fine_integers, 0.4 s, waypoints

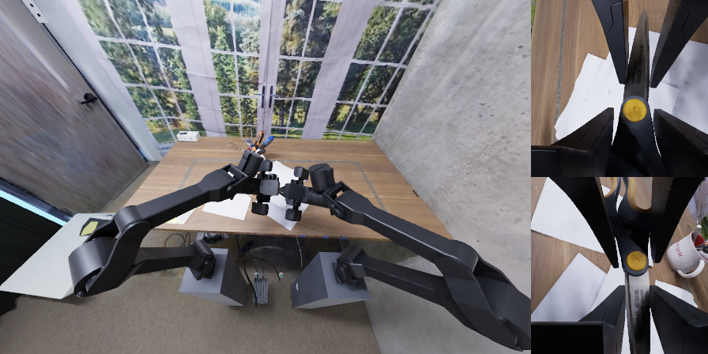R 234 -29 167, 53 67 -52, 80 -19 57, 14. L 242 9 172, 45 -60 -66, -79 7 -61, 22. Camera -121 29 626, 68 2 -73, 3 -100 0
23438,-2903,16656,-18300,-19486,-14869,1383,24208,858,17236,-17049,22913,-12850,2222

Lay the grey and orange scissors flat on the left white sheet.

23519,-2860,16800,-18301,-19481,-14884,3793,24198,863,17116,-17070,22932,-12798,0
